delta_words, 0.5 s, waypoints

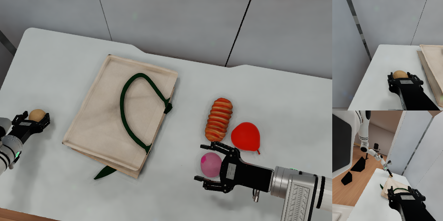R 79 645 117, -88 35 31, 19 -34 92, 62. L -392 886 302, 9 64 76, 99 -2 -10, 62. Camera 932, 0 94 34, 100 0 0

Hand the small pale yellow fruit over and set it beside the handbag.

R right 0 tipaway 0 open 1 L left 10 up 80 near 50 tipleft 1 open 1
